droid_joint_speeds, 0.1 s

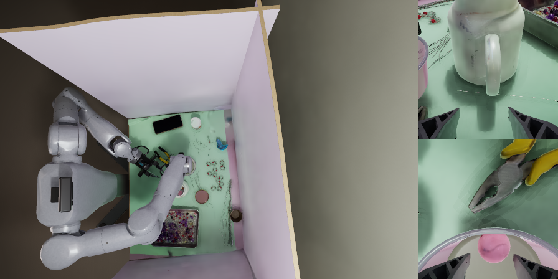R joints -3 -98 -40 -62 10 -22 54, 374 86 39, -10 1 -100, 5 100 1, 30. L joints 124 -43 -59 -124 -19 12 7, 259 52 61, 65 -55 -53, -65 -76 0, 35. Camera 536 47 1418, 0 13 -99, 100 -5 -1

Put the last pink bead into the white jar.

[-0.12, -0.04, -0.04, 0.13, -0.06, -0.02, -0.07, 0.69, 0.00, 0.00, 0.00, 0.00, 0.00, 0.00, 0.00, 0.56]
